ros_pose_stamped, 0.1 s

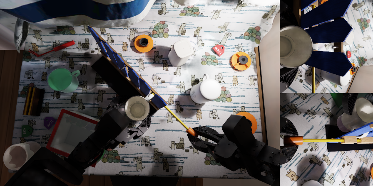R 109 -149 114, 22 48 -85, 69 -69 -21, 20. L 191 37 136, 53 -53 -67, -70 -71 1, 80. Camera 157 24 691, 15 2 -99, 2 -100 -1
right_pose: {position: {x: 0.1086, y: -0.1486, z: 0.1141}, orientation: {x: -0.897, y: -0.344, z: -0.197, w: 0.194}}
right_gripper: {position: 0.0201}
left_pose: {position: {x: 0.1912, y: 0.0369, z: 0.1364}, orientation: {x: 0.844, y: -0.346, z: 0.377, w: 0.159}}
left_gripper: {position: 0.0804}

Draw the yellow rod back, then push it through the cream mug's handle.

right_pose: {position: {x: 0.1024, y: -0.1533, z: 0.1141}, orientation: {x: -0.897, y: -0.350, z: -0.207, w: 0.173}}
right_gripper: {position: 0.0155}
left_pose: {position: {x: 0.1913, y: 0.0370, z: 0.1366}, orientation: {x: 0.844, y: -0.346, z: 0.377, w: 0.159}}
left_gripper: {position: 0.0396}
